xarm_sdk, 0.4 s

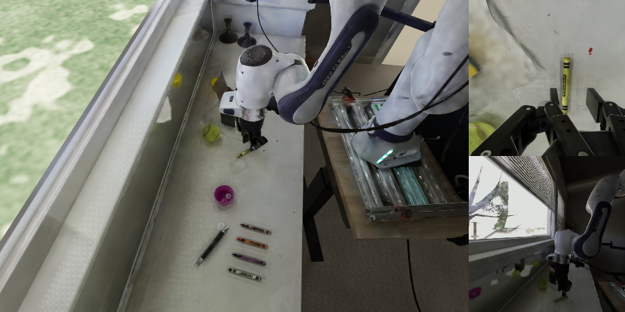R 442 -6 48, 0 0 -100, -53 85 0, 38. Camera 517 452 721, -3 -52 -85, -100 6 0
arm.set_servo_cartesian([441.9, -6.3, 47.7, -179.7, -0.1, -148.3])
arm.set_gripper_position(362)

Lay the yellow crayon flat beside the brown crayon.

arm.set_servo_cartesian([447.0, -5.9, 18.6, -179.9, 0.0, -148.6])
arm.set_gripper_position(363)
